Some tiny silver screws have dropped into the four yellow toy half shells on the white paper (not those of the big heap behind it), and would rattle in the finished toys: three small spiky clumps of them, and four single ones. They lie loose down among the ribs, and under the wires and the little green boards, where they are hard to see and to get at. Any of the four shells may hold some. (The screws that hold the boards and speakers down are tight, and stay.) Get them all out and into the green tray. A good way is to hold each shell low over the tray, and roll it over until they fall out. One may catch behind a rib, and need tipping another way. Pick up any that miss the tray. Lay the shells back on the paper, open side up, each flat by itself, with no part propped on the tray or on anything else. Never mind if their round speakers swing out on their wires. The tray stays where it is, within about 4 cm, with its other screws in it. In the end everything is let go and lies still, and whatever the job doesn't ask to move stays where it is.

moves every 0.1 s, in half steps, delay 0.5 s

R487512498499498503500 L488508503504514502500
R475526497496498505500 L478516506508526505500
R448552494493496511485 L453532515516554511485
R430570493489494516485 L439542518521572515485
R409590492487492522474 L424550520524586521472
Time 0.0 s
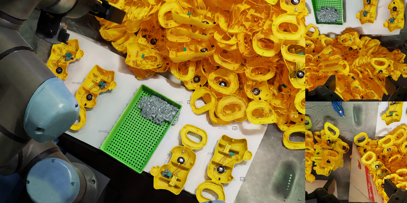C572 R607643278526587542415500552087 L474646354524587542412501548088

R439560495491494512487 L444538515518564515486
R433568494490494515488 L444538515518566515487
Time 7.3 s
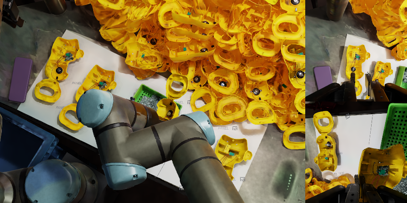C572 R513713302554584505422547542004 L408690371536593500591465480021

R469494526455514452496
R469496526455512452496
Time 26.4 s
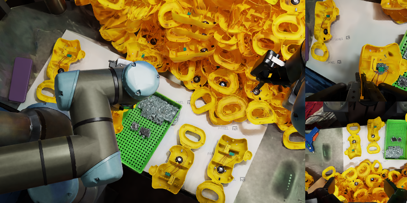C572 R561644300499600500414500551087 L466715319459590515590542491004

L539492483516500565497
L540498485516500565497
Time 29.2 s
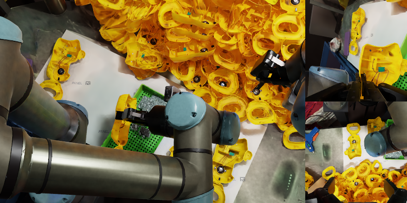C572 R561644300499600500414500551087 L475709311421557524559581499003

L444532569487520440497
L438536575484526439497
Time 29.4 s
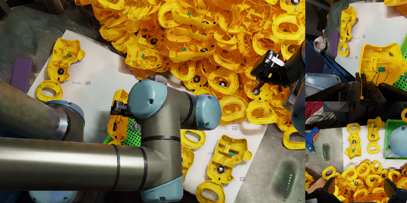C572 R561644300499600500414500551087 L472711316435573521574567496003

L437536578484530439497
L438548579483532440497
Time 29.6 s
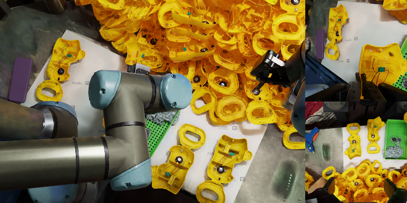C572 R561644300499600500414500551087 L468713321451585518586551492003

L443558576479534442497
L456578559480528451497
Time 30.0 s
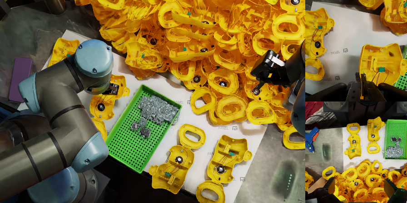C572 R561644300499600500414500551087 L457719334490599514597513477003

L496562512494504490497
L501538502
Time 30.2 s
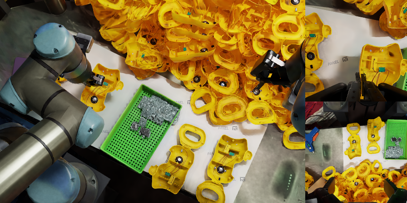C572 R561644300499600500414500551087 L452724341510599508594493467003

L500528500499500498497
L500514500499500498517
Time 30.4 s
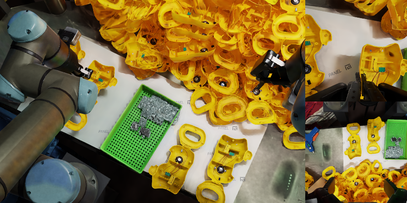C572 R561644300499600500414500551087 L448731346526597500589477460003

L500508500499500498517
L500502500500500500517
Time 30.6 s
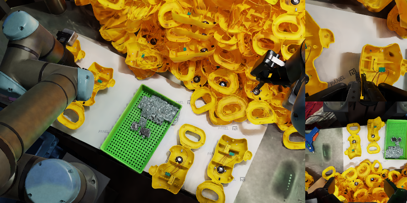C572 R561644300499600500414500551087 L447738348532595496585469458003

hold
hold
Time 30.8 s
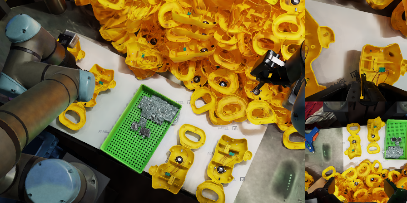C572 R561644300499600500414500551087 L447742348532595495585469458003

hold
hold
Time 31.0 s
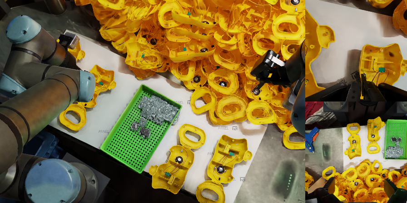C572 R561644300499600500414500551087 L447743348533594495585468458010

L496486500
L489474502
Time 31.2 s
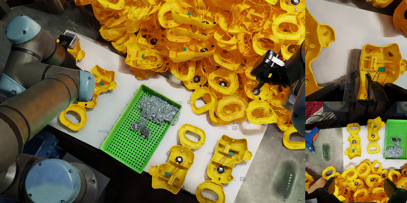C572 R561644300499600500414500551087 L447743348533594495585468458020

L480444505
L474424507
L465394507502500499540
L460382508502500499540
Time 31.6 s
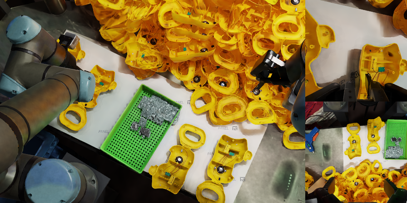C572 R561644300499600500414500551087 L447743348533594495585468458020

L460384508502500499540
L465396507500500500540
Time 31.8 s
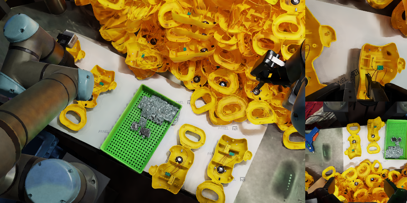C572 R561644300499600500414500551087 L446740348533594495585468458020

L475424506500500500539
L481442504500500500526
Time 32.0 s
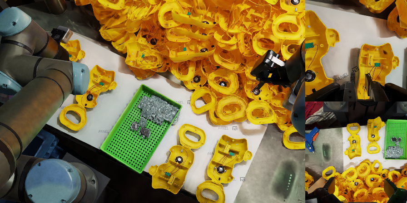C572 R561644300499600500414500551087 L443732349533594495585468458021

L492474502500500500513
L495488503
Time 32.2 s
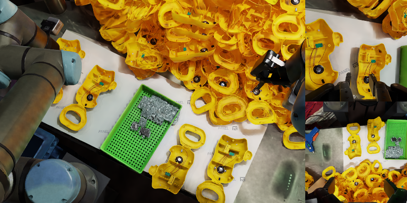C572 R561644300499600500414500551087 L439722349533594495585468458042

hold
hold
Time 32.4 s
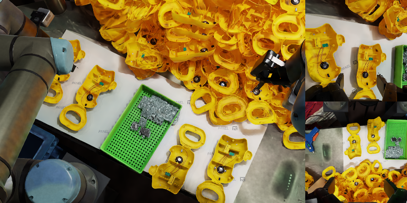C572 R561644300499600500414500551087 L436713350533594495585468458068

hold
hold
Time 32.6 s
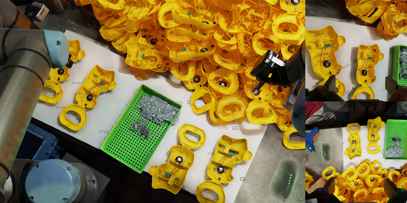C572 R561644300499600500414500551087 L435708350533594495585468458088

hold
hold
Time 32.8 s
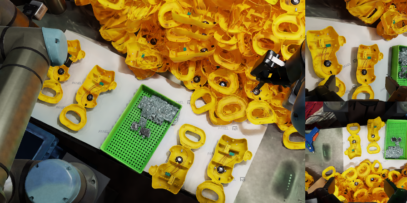C572 R561644300499600500414500551087 L434708350533594495585468458088

hold
hold
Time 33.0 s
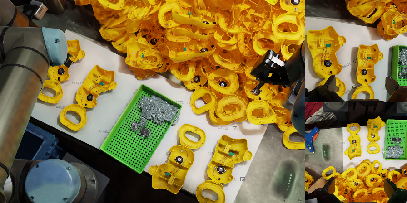C572 R561644300499600500414500551087 L434708350533594495585468458088

hold
hold
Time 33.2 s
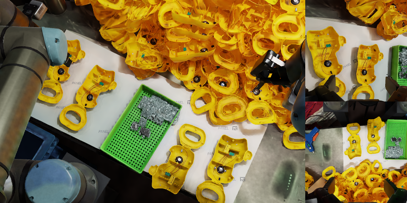C572 R561644300499600500414500551087 L434708350533594495585468458088

hold
hold
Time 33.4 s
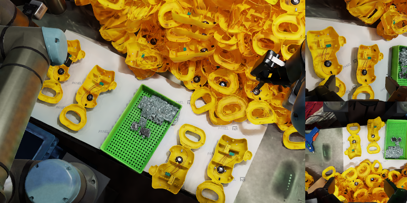C572 R561644300499600500414500551087 L434708350533594495585468458088

hold
hold
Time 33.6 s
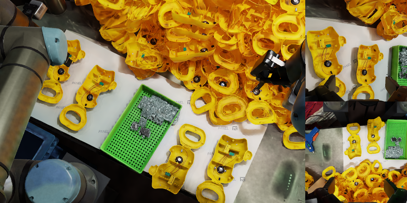C572 R561644300499600500414500551087 L434708350533594495585468458088

done
